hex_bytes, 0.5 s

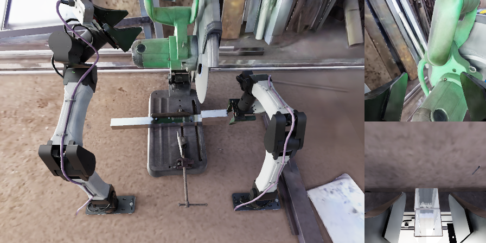R 244 806 495, -6 100 -2, 6 -2 -100, 65. L -153 364 563, 76 -39 51, 59 12 -80, 78. Camera 910, 1 86 50, 100 -1 0

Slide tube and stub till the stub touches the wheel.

7FA7FE7FC8008008003D47F27D68B877583C86A19A
